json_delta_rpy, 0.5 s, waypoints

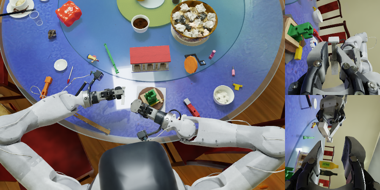R 366 28 206, 44 90 -9, -6 12 99, 37. L 439 83 187, 23 -97 0, -25 -6 97, 13. Camera 58 -22 1139, 36 1 -93, 1 -100 -1

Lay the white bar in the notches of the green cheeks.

{"right": {"position": {"x": -0.6, "y": 0.1, "z": 0.0}, "rotation": {"roll": 0.1, "pitch": 0.1, "yaw": -0.1}, "grip": 0.30}, "left": {"position": {"x": -4.1, "y": -9.5, "z": 10.0}, "rotation": {"roll": -8.5, "pitch": 7.7, "yaw": 2.4}, "grip": 0.00}}
